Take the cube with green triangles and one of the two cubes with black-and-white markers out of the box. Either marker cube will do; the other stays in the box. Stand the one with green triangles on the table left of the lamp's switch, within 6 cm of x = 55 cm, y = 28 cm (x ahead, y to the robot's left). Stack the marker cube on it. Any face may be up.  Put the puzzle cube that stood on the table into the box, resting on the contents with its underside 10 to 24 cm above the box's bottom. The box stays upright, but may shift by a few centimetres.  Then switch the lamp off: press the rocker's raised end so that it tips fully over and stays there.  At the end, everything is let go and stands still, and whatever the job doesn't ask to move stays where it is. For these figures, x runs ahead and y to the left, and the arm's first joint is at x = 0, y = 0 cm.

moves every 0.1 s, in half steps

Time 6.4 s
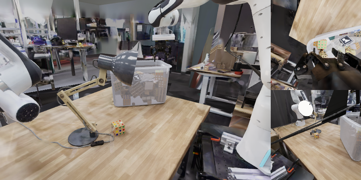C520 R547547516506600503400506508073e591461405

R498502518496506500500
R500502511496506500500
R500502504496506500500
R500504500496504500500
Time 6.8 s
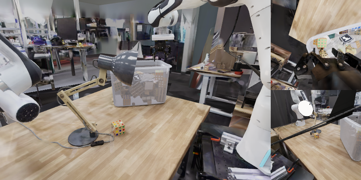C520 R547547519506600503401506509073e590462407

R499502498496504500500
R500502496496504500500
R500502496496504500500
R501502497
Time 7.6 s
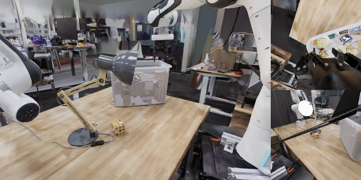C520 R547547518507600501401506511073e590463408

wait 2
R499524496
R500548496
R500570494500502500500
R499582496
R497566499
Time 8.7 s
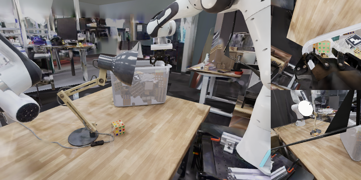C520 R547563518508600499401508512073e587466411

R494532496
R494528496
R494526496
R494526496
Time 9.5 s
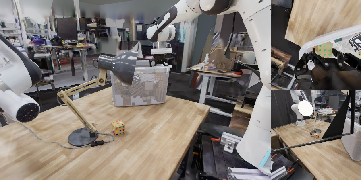C520 R548569518508600499401508512073e586468412

R494510496
R494506496
R495504493
R497500493
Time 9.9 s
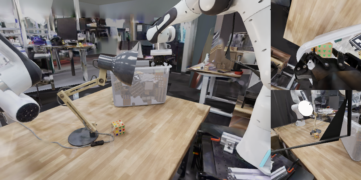C520 R547571518507600501401507512073e586468412

R499496492
R502492493
R502492495
R503492497
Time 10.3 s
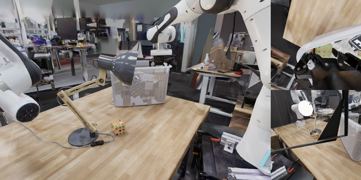C520 R547570518506600501401506512073e587467411

R501496497
hold
hold
R501504502
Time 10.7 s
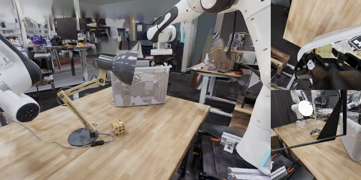C520 R547570517506600501401506512073e587467411

hold
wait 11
R501502504500500500460
R501502504500500500460
R501500504500500500460
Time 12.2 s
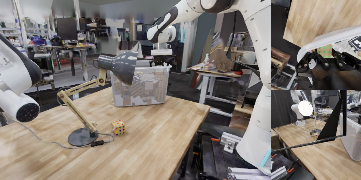C520 R547570517506600501401506512058e587467411

R501498504500500500460
R501498504500500500460
R501498504500500500460
R501498504500500500460
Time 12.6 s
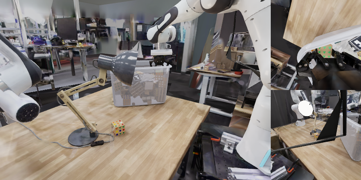C520 R547570517506600501401506512057e587467411

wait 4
R501486502
R501474502
R501462502
R500452500
R498426507
R498400511
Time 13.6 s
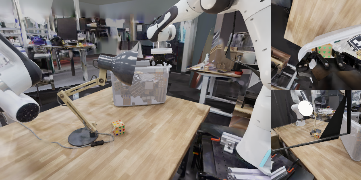C520 R547567518507600500401507512057e587467411

R496366519
R494346519
R494334507
R493332498
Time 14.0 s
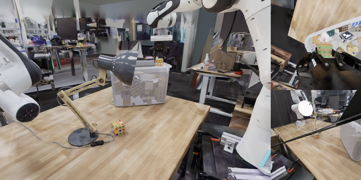C520 R546546523506600502401505513056e589466411

R491370465
R488406434497496499490
R487438409497494497490
R489464414495496498490
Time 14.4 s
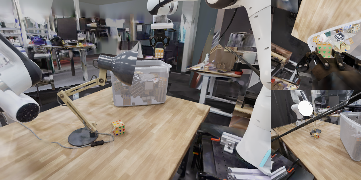C520 R544530519506600502401505511056e590463408

R489480399
R494488389
R495492374496498500490
R496492388
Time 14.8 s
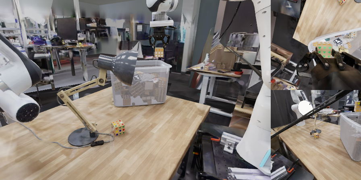C520 R542528508507600500401507509056e592458401

R494490384
R494492383
R493494374501498502490
R495496391
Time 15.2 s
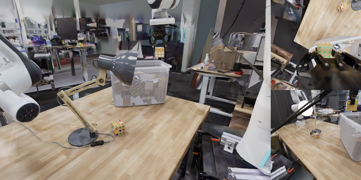C520 R541527496508600499401508508056e597452393

R494498389
R498502387
R497504379501498504490
R499504396
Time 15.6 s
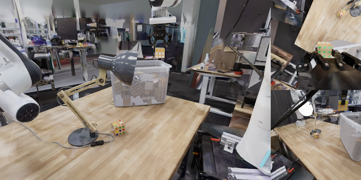C520 R539527483508600498401508507056e601448385

R500506393
R503510390
R502514382503498503490
R504512398
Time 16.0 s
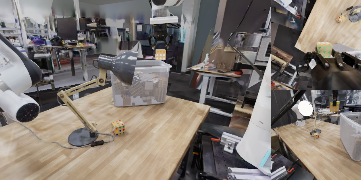C520 R538528471508600498400508506056e607445379

R505514395
R506516393
R505520385503498503490
R505518400
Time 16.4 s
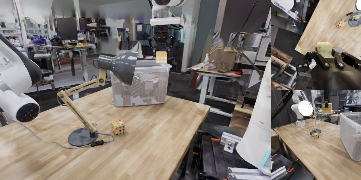C520 R538530459508600497400508505056e612444372

R506520399
R510522396503498503490
R509526389
R509520405
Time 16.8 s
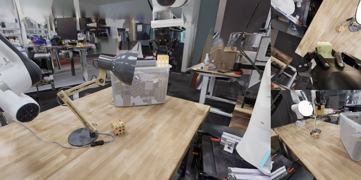C520 R538533447509600497400509503056e617443367

R510522402504498505490
R511526400504498505490
R512530391502498506490
R511526406502498506490
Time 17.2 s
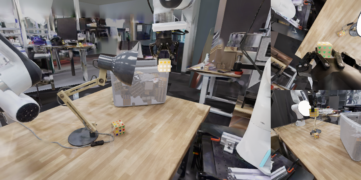C520 R538537435509600498400510501056e622443362

R510526404502498506490
R509528400500498506490
R509534389501500508490
R506528404501500508490
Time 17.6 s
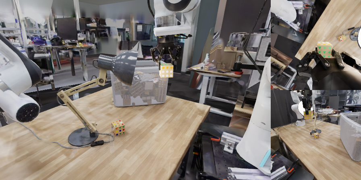C520 R538541424510599498401510499056e627444358

R509530400501500508490
R510532398499500509490
R510536391499500509490
R509530407498502507490
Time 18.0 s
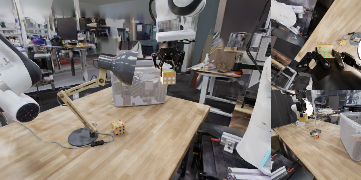C520 R539545414510599498401510498056e631444355

R509532407498502507490
R506532404499500509490
R505538395499500509490
R506532410499500509490
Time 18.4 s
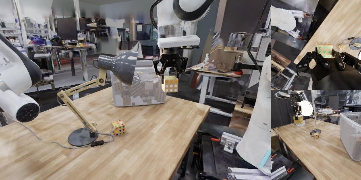C520 R538549403510599498401510497056e634445352

R506532408498502507490
R503534407498502507490
R498538398498500507490
R500532415498500507490
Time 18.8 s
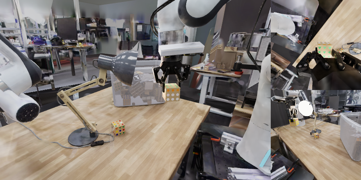C520 R537555390510599498401510495056e636446351

R495534414498500507490
R491536414498502507490
R486542407498502507490
R489536421
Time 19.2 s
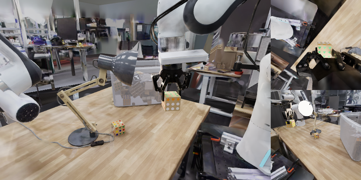C520 R535560379509600498401509493056e636446351

R483540423498500505490
R475544422
R466550417
R473544429496502501490
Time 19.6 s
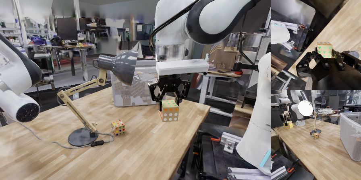C520 R531565369507600499401507492056e632445352

R465544430
R453540432494502500490
R438542427494502502490
R448534436494502500490
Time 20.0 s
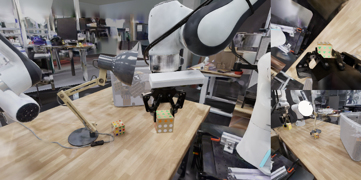C520 R525571362507600498401507490056e623444354

R441536441
R434536446496502500490
R422538448
R437534458498500501490
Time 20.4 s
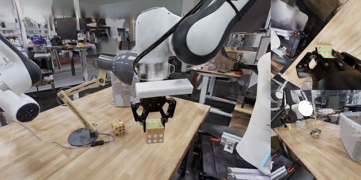C520 R515575355507600496401507490056e611444357

R431534464
R424534469497500499490
R414534471
R428528474
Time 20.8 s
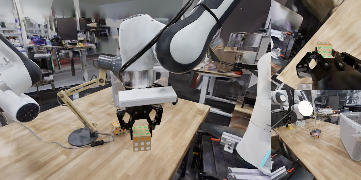C520 R505579351507600496401507488056e598446361

R426532475500500500490
R422532474
R412534471500500500490
R429528471
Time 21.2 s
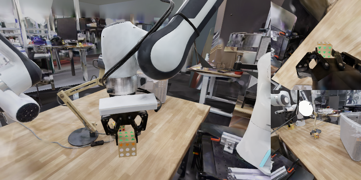C520 R493583350507600496401506487056e586450365

R427532470497500499490
R425534473
R417536472499498498490
R433530476
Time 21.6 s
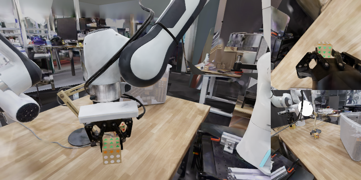C520 R482588347506600494401505486056e575456368

R436538477
R436546479
R443544481
R448558481
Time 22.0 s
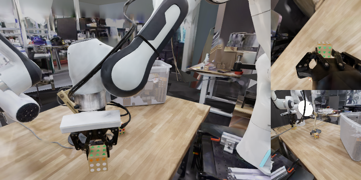C520 R472594345506600493401504485056e566463370

R455572483
R471584485
R485586489
R494572489
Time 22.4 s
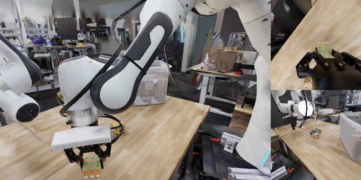C520 R468605344508599493401507485056e558471370

R496560491
R496546491
R499536492
R499528492
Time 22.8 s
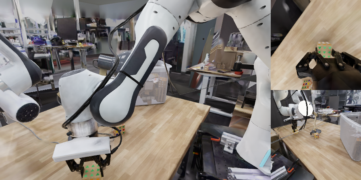C520 R467613344508599493401507485056e554476370

R501524491
R501520491
R502518493
R502518493
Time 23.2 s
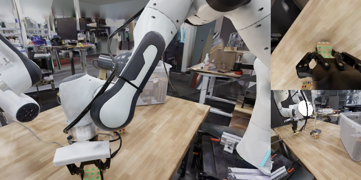C520 R467616344508599493401507485056e552478370

R502520493
R502520493
R503516492
R503510492
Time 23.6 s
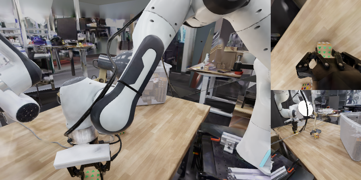C520 R467618344508599493401507485056e552479370

R503506492
R503506492
R503506492
R504506494
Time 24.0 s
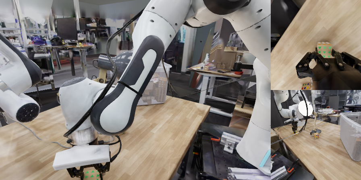C520 R466618343508600494401507486056e551479369

R507506495
R507504497
R507504497
R507504497
R504502499
R500498500
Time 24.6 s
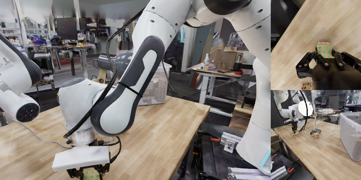C520 R466618343508600495401507486056e551479369

R500498500500498500522
R500498500500498500522
R500498500500498500522
R500498500500498500514
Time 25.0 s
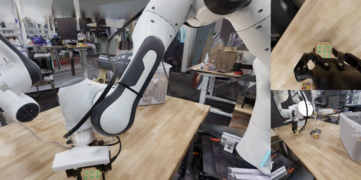C520 R466618343508600495401507486076e551479368

hold
hold
hold
hold
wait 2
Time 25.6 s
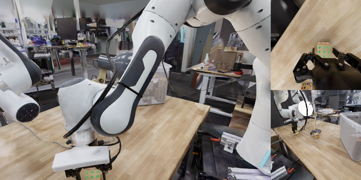C520 R466618343508600495401507485078e551479368

hold
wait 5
R502474499
R502448499
R516404502
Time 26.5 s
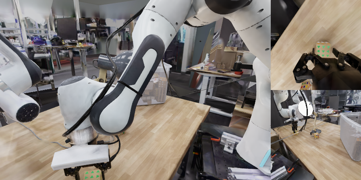C520 R465616343507600495401506485078e553477368

R534368504
R569376506498502501500
R598398510497502503500
R623428515495502504500
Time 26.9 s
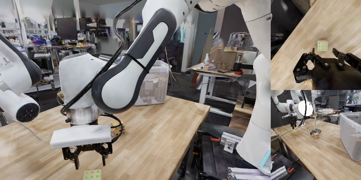C520 R468600343504600494401504485078e561468368

R608458514
R608472514496502506500
R608478514497502508500
R616480513495502510500
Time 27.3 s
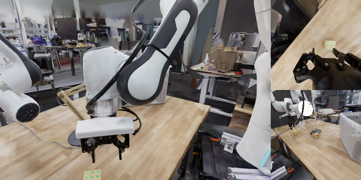C520 R479597345503600493401502486078e570460368

R599480512497502508500
R602476515497502510500
R603474517497502510500
R612472517496502512500
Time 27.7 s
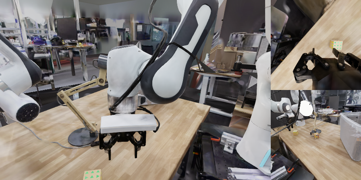C520 R493596346498599490401497487078e580453367

R594474518499500509500
R597476525500500511500
R598476531500502511500
R604478537499502513500
